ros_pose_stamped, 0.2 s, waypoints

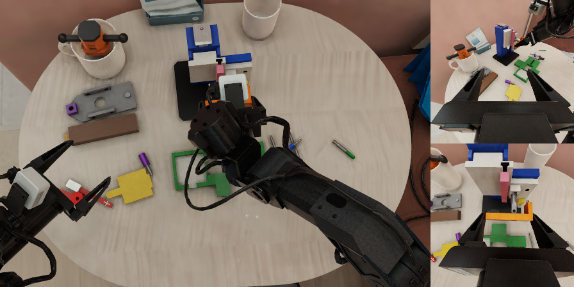R 441 -14 121, 77 5 -64, 5 -100 -2, 83. L 334 225 174, 70 -69 -20, -70 -72 1, 87. Camera 159 26 910, 26 -1 -97, -6 -100 0
right_pose: {position: {x: 0.4414, y: -0.0141, z: 0.1205}, orientation: {x: -0.906, y: -0.020, z: -0.423, w: 0.018}}
right_gripper: {position: 0.0829}
left_pose: {position: {x: 0.3337, y: 0.2254, z: 0.1743}, orientation: {x: 0.718, y: -0.290, z: 0.585, w: 0.241}}
left_gripper: {position: 0.0869}

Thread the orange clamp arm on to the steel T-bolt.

right_pose: {position: {x: 0.4453, y: -0.0144, z: 0.1178}, orientation: {x: -0.906, y: -0.019, z: -0.422, w: 0.017}}
right_gripper: {position: 0.0416}
left_pose: {position: {x: 0.3334, y: 0.2253, z: 0.1743}, orientation: {x: 0.719, y: -0.289, z: 0.584, w: 0.241}}
left_gripper: {position: 0.0876}
